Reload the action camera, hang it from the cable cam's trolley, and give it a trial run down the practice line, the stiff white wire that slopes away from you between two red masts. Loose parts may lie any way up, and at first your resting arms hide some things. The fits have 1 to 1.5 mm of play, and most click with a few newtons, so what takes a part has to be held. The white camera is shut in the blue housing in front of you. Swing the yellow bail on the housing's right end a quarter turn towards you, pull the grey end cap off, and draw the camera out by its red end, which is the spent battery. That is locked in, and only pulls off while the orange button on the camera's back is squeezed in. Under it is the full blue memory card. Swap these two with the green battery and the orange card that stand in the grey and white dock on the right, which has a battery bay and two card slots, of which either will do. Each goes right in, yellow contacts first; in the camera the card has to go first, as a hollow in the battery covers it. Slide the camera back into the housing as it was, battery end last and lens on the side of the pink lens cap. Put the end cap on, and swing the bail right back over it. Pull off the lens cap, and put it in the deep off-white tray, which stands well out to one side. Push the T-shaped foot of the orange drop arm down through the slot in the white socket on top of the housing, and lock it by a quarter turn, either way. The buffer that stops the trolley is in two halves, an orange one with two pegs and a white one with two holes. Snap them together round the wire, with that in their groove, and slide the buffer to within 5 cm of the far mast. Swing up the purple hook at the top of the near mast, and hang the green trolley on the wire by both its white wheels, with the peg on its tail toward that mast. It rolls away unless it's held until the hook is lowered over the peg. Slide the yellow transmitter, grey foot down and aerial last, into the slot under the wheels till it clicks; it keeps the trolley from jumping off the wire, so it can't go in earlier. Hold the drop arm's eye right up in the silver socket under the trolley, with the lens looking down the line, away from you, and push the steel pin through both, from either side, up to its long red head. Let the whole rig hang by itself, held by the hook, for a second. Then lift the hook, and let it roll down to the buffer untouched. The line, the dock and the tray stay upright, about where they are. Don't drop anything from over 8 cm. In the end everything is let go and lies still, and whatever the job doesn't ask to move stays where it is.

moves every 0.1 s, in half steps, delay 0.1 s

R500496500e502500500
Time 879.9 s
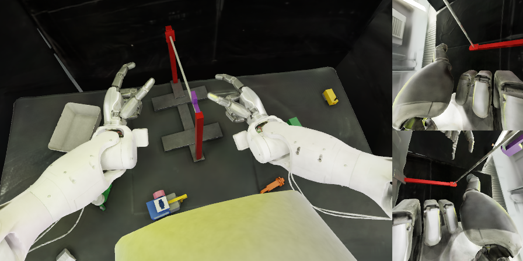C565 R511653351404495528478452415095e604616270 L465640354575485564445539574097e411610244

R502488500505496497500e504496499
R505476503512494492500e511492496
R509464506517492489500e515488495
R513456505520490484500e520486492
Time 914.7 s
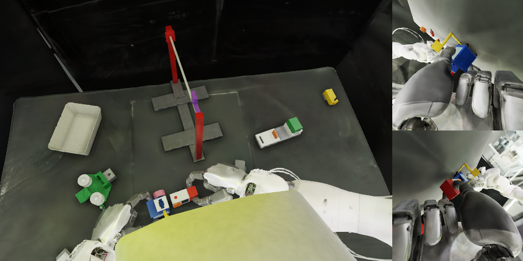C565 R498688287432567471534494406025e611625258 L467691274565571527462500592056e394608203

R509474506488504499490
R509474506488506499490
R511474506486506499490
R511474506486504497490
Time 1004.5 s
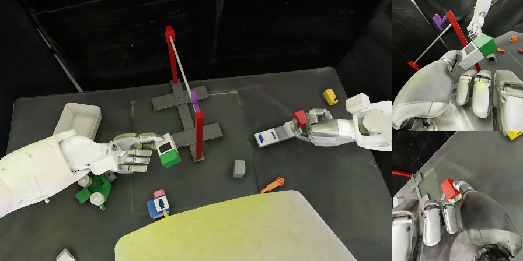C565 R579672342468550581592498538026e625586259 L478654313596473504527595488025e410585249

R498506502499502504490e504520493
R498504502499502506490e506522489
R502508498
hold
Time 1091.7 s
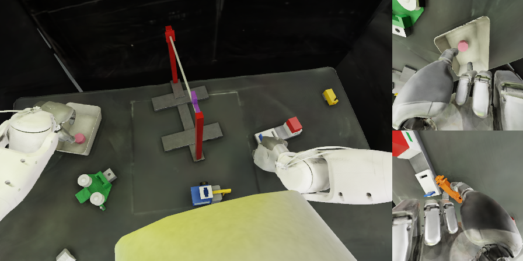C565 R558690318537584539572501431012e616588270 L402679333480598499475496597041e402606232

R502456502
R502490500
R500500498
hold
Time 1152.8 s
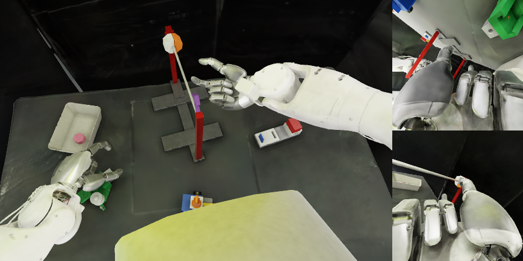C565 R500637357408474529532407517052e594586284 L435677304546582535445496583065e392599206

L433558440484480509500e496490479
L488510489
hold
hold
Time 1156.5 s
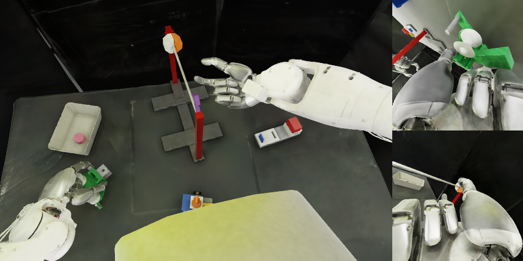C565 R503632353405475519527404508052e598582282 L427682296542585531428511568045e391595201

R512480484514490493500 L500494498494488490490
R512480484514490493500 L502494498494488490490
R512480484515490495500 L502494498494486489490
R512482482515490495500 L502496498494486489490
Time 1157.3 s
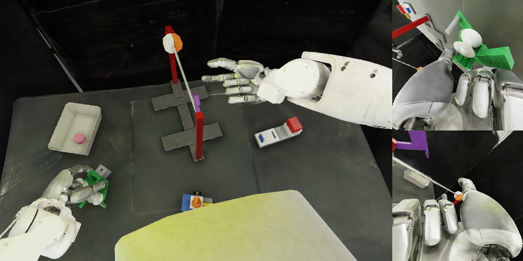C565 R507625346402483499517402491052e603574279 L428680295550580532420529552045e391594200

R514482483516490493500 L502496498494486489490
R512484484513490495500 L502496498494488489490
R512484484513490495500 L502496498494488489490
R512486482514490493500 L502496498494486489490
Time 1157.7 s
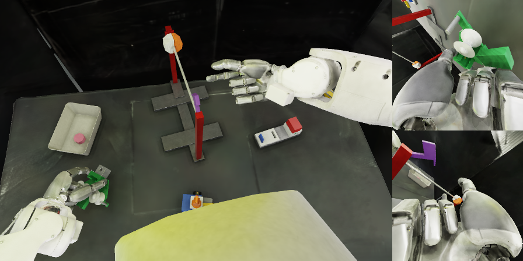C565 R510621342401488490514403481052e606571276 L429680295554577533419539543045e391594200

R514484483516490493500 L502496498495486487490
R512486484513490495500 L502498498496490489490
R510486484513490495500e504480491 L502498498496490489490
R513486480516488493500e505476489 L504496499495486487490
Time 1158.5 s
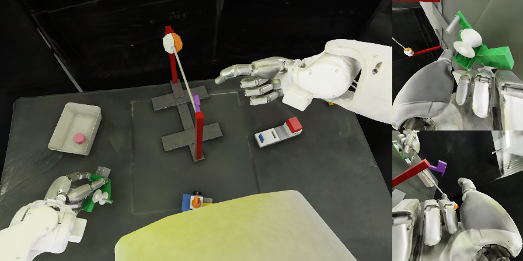C565 R515616334404501473509408462052e610565271 L430679294561570538421556524045e391594200

R513486478516488493500 L506498499493486484490
R507492485511492494500 L504498499496490489490
R507492485513490495500 L504498499496490491490
R511490480518488494500 L504498499493486486490
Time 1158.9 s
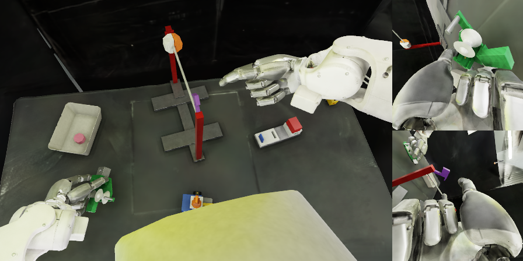C565 R517614330406509466509412453052e612563269 L431678293564565541425564514045e391594200

R511488478520488494500 L507498497491484484490
R507492487511492496500 L504500499496490491490
R505494485511490494500 L504500499496490489490
R509494477518486492500 L507498497493486484490e499492506
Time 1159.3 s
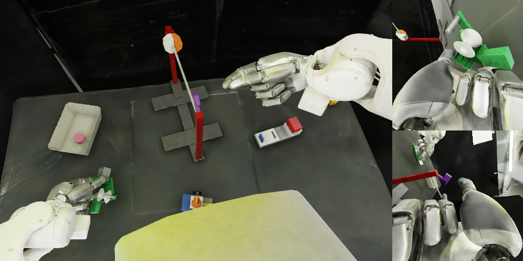C565 R519612327410517460509417444052e614562266 L432678293566561544430572504045e391594200

R509492477518488494500 L507498497493486484490e498492508
R507492477518488494500 L507492504493486484490
R506494475522484493500 L510498500492484482490
R505494479518486494500 L508498500493486484490
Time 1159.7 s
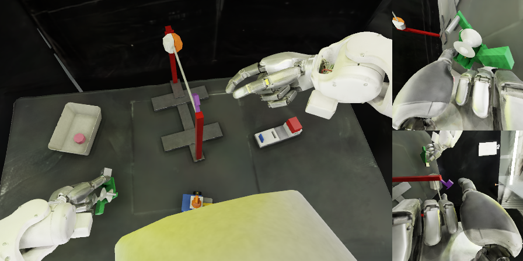C565 R520611322415528455511425434052e616561263 L434678292568556548440580492045e391593201

R503496478518486492500 L509500498491484484490
R501498476524484491500 L511500498490482481490
R500498482518488494500 L508500500493488486490
R500498482518488494500 L510500500491486484490
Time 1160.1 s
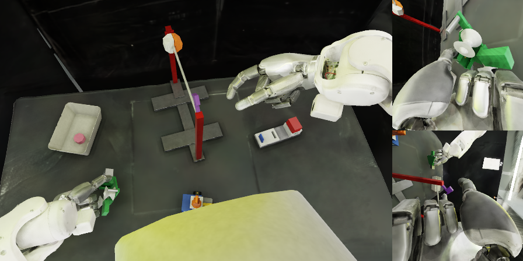C565 R521610317423540451514435425052e618560261 L436678292569550552452586481045e391593201

R497500475523482491500 L513500499488482479490
R498500481518488494500 L511500498493488486490
R496502481518488494500 L511500498491488486490
R493504478523484491500 L515500499488484479490
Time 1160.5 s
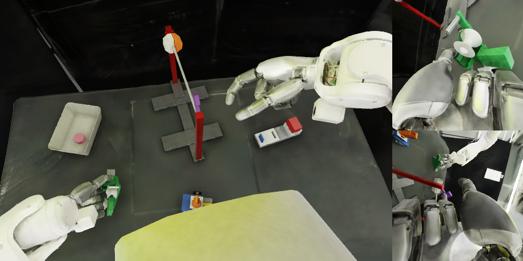C565 R521611313430551450519445418052e619559260 L439678291569545556466589470045e391594202

R493502484518488494500 L510500500491488486490
R493504484518488494500 L513500499491488486490
R490506479522484493500 L517500498488484481490
R489504483516486493500 L513502499491488486490
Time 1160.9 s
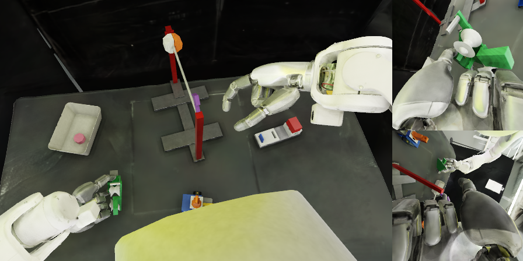C565 R519612309439562451525457413052e619558259 L442678291569541560481590460045e391595203

R489506483516486493500 L512502501491488486490e499496512
R486510481520484492500e499504504 L516500500487484483490e501496515
R487508485518488494500e499506504 L513494505491488486490
R487510485518488494500 L514500501491490486490
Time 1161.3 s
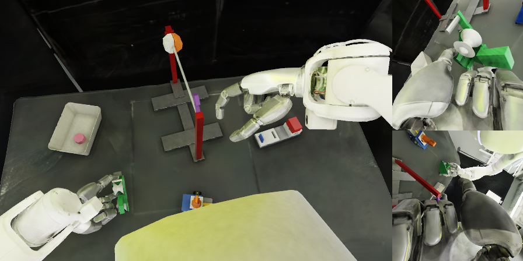C565 R516613305447571454533467411052e618557260 L445679291567538564497587451045e391595205

R483512484520486492500 L518500502487486483490
R483510484518486494500 L518500500489486485490
R483510486518486494500 L516500500488488487490
R481512486518486492500 L518500500487488485490
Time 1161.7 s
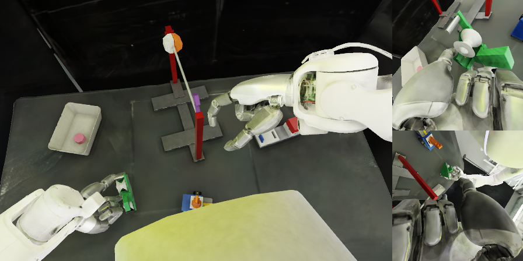C565 R513615302456580459540477411052e616556261 L448679291565536567511582444045e391596206

R479514485518486492500 L518500502487488485490
R490508492511492496500 L510500500493494492490
R490508492511492496500 L510498500493494492490
R482512490515488495500 L516498501490490488490
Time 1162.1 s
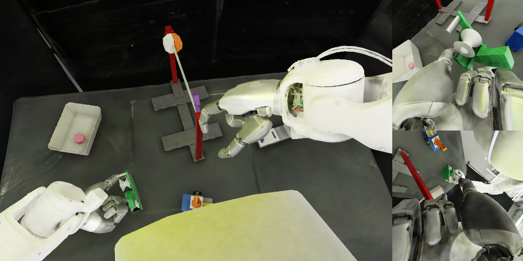C565 R510617300463586465547485413052e613554263 L451679291563536568522576439045e392597207

R478516487516488493500 L518500502489488485490
R486512491511492494500 L514500501492490490490e501496513
R485512493511490494500 L514498503493492492490e501494515
R479514491513488495500 L515494507492490490490
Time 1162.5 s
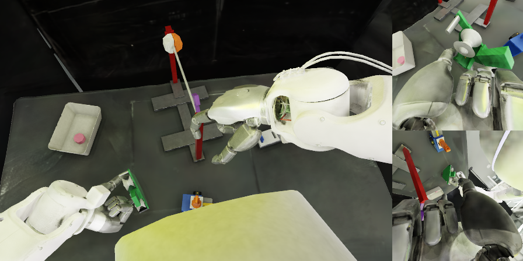C565 R506620298469591472553492416052e610552265 L454679290561536571534569436045e392598209

R478516489515488495500e480498516 L518498502488490487490
R481514492513490495500 L516498501490492490490
R481514492511490494500 L514498501492492490490
R479516491513490495500 L516498503492490490490
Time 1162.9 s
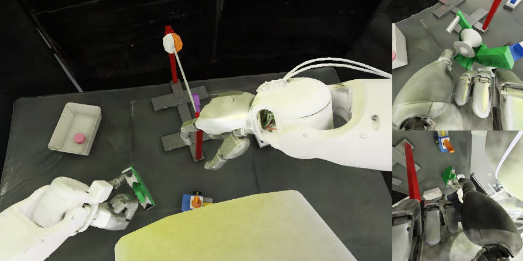C565 R502623296474594479560498420052e605551268 L458678291559536572543561434045e392599211

R479518491515490495500 L518498504490490490490
R479516493513490495500 L518498502490490490490
R487510495507494495500 L510498502495494495490
R487510495509494496500 L508498502495496495490
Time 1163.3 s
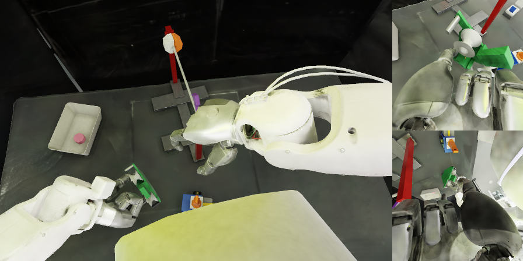C565 R498626294479597486565503424052e600549270 L461678292556537574552553434045e393600212

R482516496511492496500 L514498503492492492490e501494513
R479518493511490494500 L516498501492490490490e501494515
R479518493513490495500 L515494505494492490490
R482514496511492496500 L512496503493494492490
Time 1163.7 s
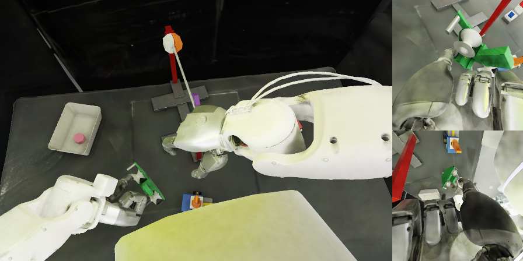C565 R494629293483598493570507429052e594548272 L464678292555537575559546434045e393599214

R482516496509492496500 L512496503493492494490
R480518496509492496500 L514498503493492492490
R479520495511492496500 L514498503493492492490
R479520495511492496500 L514496503492492492490
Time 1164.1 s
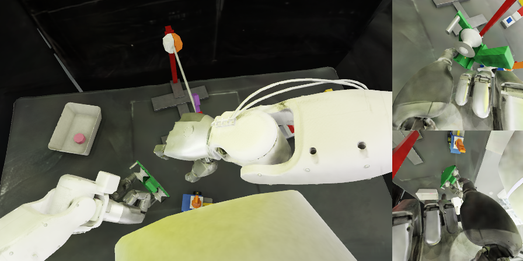C565 R490633292487599499574510434052e588547275 L466677292552539576565539435045e394600215

R480520496509492496500 L514496503492492490490
R486514497507494497500 L510498502495494495490
R486514497507494497500 L508498502497494495490e500492510
R484518499509494498500 L512496503495494493490e501490513
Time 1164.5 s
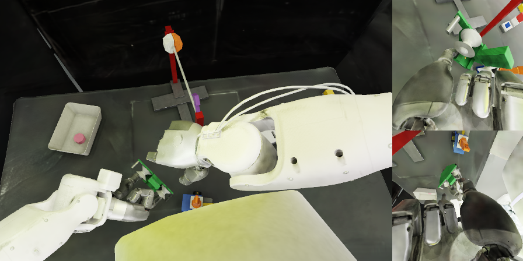C565 R487636292489599505578512438052e582547277 L469677293550540577571533437045e394601216

R484520499507494497500 L511494505495494493490
R486520499507494497500 L509496504495494495490
R488518499507496497500 L508498502497494495490
R488516499505496497500 L508498502497496495490
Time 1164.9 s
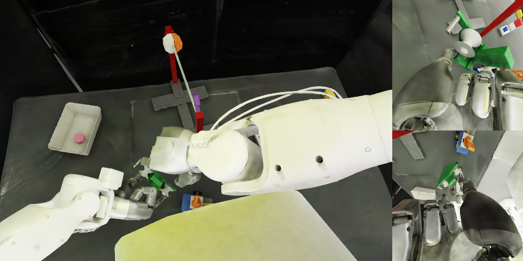C565 R484640291491599510581513443052e577548278 L471676293548540578575527439045e394600218

R488514499504496499500 L508498502497496495490
R490512498504496499500 L508498502497496497490
R494508499 L504498501
R496508501 L504498501498498498490
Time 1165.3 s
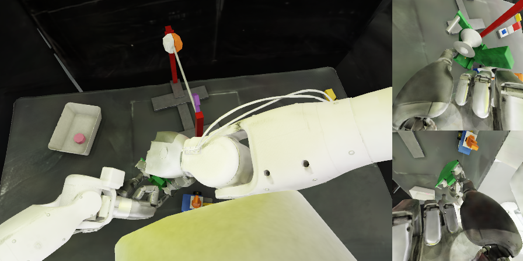C565 R482643291492599513582514445052e573549280 L472676293547541578577523441045e394601218

R495510503502498500500 L505496503497496495490
R496510501 L505498503497496495490
R498508502 L506498501498496498490
R498508502 L506498501498496498490e500492508
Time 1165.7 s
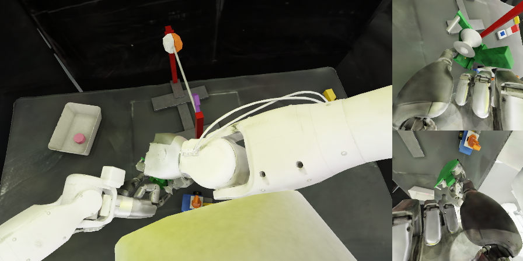C565 R481645291492599513583514446052e572550280 L473675294546541579579520443045e395601219

R498508502502500498500e486496499 L506498501498496498490e500492508
R498508502e484494499 L503496503498498498490
R496506501 L504498501498498498490
R496506499 L503498503
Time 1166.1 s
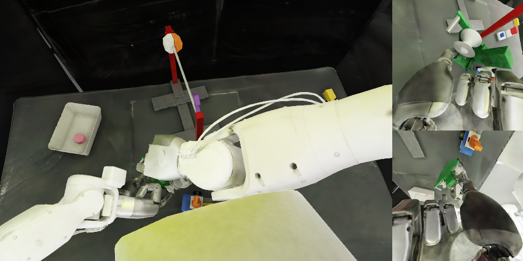C565 R480646292492599514583514447052e570550280 L474675294545542579581518444045e395600219

R498506500502498500500 L504498501498498498490
R498506502 L504498501498496498490
R498506502 L504498501498496498490
R498506502 L504498501
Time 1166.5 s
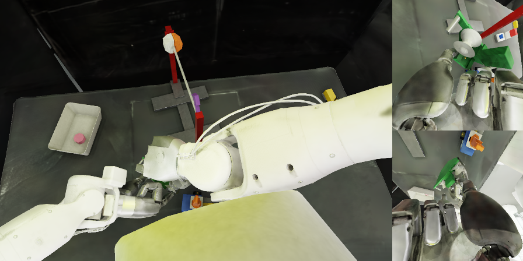C565 R480647292492599515584515447052e568550281 L475675294544542579583516446045e395600220

R498506502 L503498503498498498490
R498506502 L503498503
R498506500 L504500501498498498490
R498504500502498498500
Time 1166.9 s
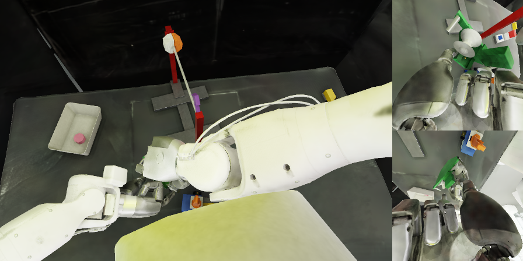C565 R479649292492599515584515447052e568551281 L475675294544542580583514447045e395600220

hold
hold
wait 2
R500508502
R499512504498500502500
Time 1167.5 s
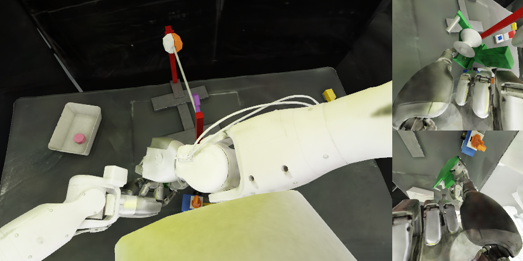C565 R479649292493598516584515448052e567551281 L476675294544542580584514447045e395601220

R500514502
R500508500
R500508502
R500508502
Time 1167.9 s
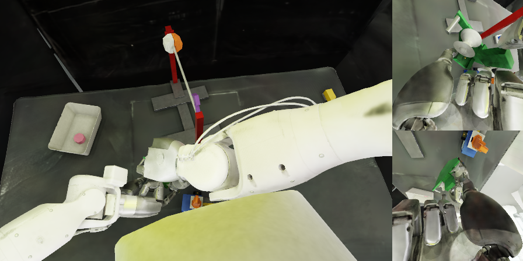C565 R479652292492599515584515448052e567553282 L476675294544542580584514447045e395601220

R500510502
R498508502
R498508500
R500506500
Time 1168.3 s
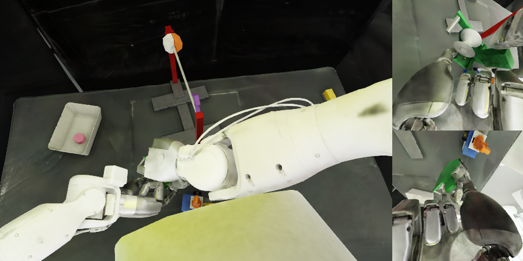C565 R479653293492599515584515448052e566554282 L476675294544542580584514447045e395601220

R500506502
R498506502
R498508500
R500508500
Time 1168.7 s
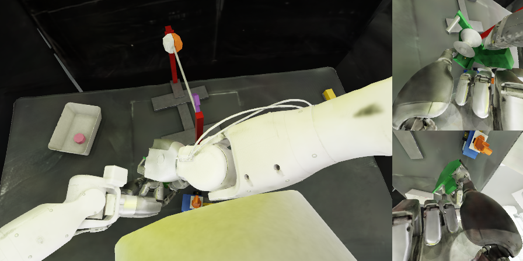C565 R479655293492599515584515448052e565555283 L476675294543542580584514447045e395601220

R500506502
R498506502
R498504500
R500504500500502502486
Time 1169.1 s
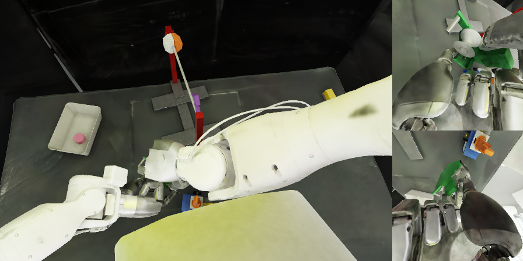C565 R479656293492599515584515448052e565556283 L476675294543542580584514447045e395601220

R500506500500502502486
R500506500500500500494
R498504500500500500462
R498502500500500500461e505508503
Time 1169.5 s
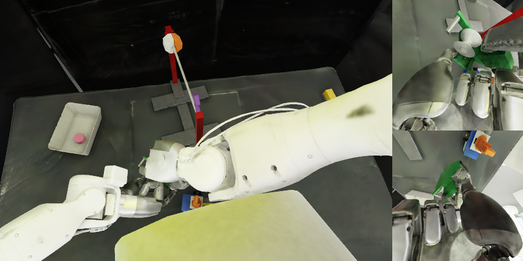C565 R479657293492599515584515447035e565557284 L476675294544542580584513447045e395601220

R500500500500500500473e507508504
R500500500498500500473
R500500500500500500473
hold
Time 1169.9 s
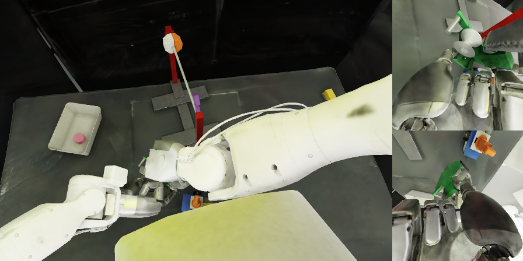C565 R479657293492599515584515447030e565557284 L476675294543542580584513447045e395601220

hold
hold
hold
L500498500500500500515
L500498500500500500515
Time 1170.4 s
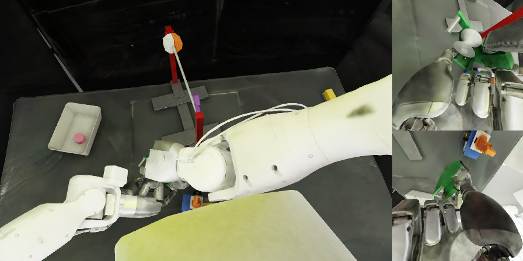C565 R479657293492599515584515447030e565558284 L476675294543542580584514447045e395601220

L500500500500500500515
hold
hold
hold
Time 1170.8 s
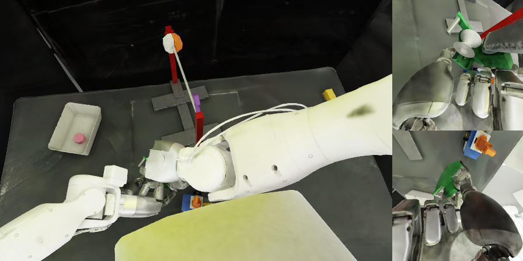C565 R479657293492599515584515447030e565558284 L476675294543542580584514447054e395600220

hold
L496494491
L490490481
L491494486
L491486477
L489476465
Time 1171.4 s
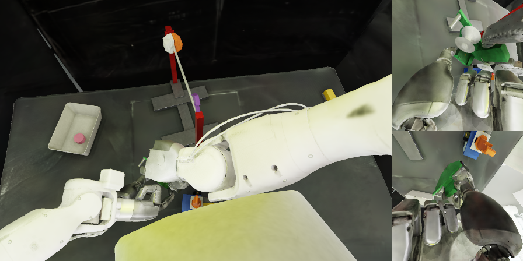C565 R479657293492599515584515447030e565558284 L474673291544542580584513447054e394599216

L492464453
L500452445
L503446441
L505446442
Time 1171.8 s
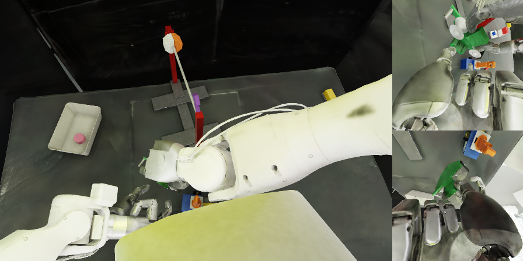C565 R479657293492599515584515447030e565558284 L474664280544542579584513447054e391593207

L501470467
L497494493
hold
hold
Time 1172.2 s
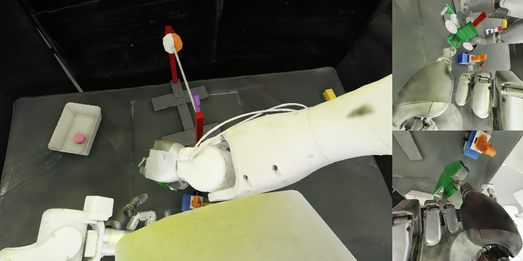C565 R479657293492599515584515447030e567557284 L475659275544542580584513447054e390590200

R528474504
R554448508
R561436511
R561438511
R563438512
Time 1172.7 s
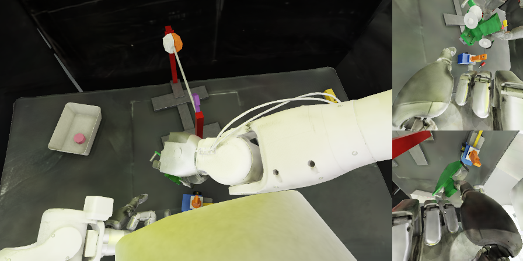C565 R489647295492599515584515448030e578550279 L475659275544542580584513447054e390590200

R563436512
R561436511
R561436511
R535462508
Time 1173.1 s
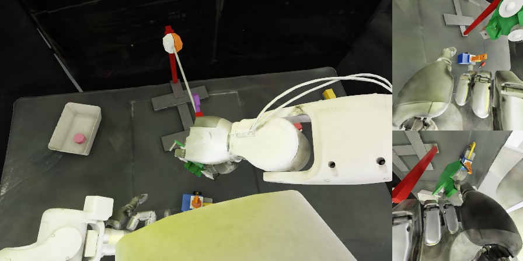C565 R503634297492599515584515447030e593543270 L475659275543542580584514447054e390590200

R510488502
R500500498
hold
hold
